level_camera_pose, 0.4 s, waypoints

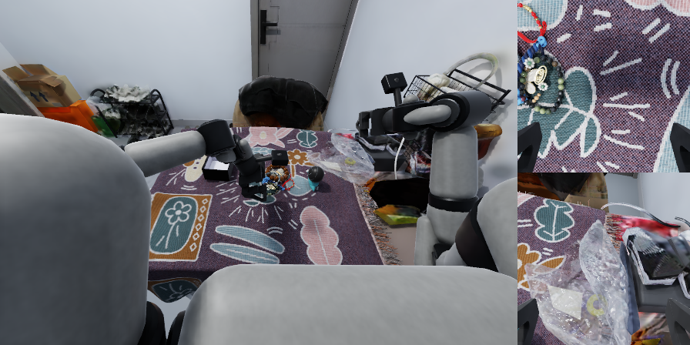R 345 286 484, 8 57 82, 99 -16 2, 89. L 11 433 360, 40 91 1, 2 0 -100, 89. Base. Camera 550, 0 72 70, 100 0 0
R586571371508557582599484502089 L503608340540591501502500400089 B500500500

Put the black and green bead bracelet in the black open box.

R586571371508557582599485502089 L503608340541591501502500400089 B520495500
